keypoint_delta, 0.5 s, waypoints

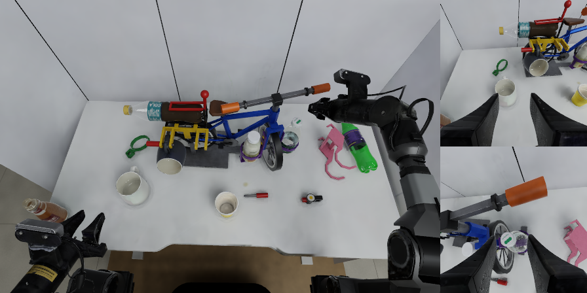R 265 553 428, -31 72 62, 94 32 10, 40. L -295 558 134, 13 49 86, 99 -1 -14, 40. Camera 850, -1 87 49, 100 1 0

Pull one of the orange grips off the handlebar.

R516466503530481536496509484 L500500500495500500504500499
